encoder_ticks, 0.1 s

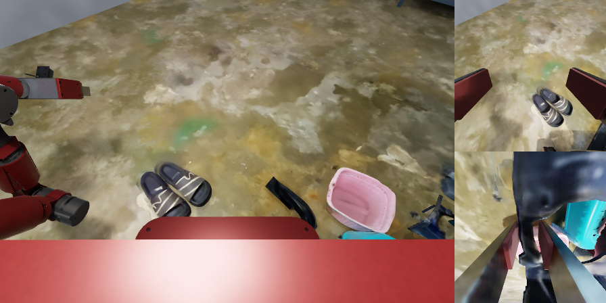R joints 108 -58 -30 -69 9 111 74, 314 -785 262, 11 15 -98, -69 72 3, 23. L joints -120 -85 111 -140 4 123 -20, 564 437 608, 73 3 -68, 3 -100 -2, 92. Torso joints 110. Base. Camera 95 1 1008, 56 0 -83, 0 -100 0
3282,1394,1705,1261,2150,3309,2893,23,678,1084,3311,452,2091,3451,1826,92,110,0,0,2048

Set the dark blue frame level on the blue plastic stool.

3205,1381,1666,1177,2210,3294,2949,0,678,1084,3311,452,2091,3451,1826,92,110,0,0,2048
